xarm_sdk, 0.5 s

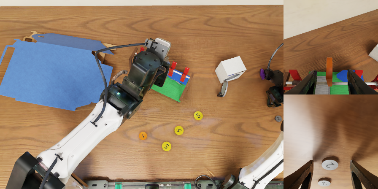R 314 -474 16, -16 -5 -99, 31 -95 -1, 51. L 395 -19 230, 78 -39 -48, -45 -89 0, 43. Camera 53 36 883, 32 0 -95, 0 -100 0
right.set_servo_cartesian([314.1, -474.5, 16.2, -179.6, 9.7, 18.1])
right.set_gripper_position(462)
left.set_servo_cartesian([394.6, -18.6, 229.7, -179.8, -61.4, -26.9])
left.set_gripper_position(392)

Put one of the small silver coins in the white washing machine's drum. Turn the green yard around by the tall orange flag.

right.set_servo_cartesian([309.1, -471.4, 7.7, -179.0, 10.4, 18.1])
right.set_gripper_position(457)
left.set_servo_cartesian([406.5, -24.9, 225.5, -180.2, -61.6, -26.4])
left.set_gripper_position(387)
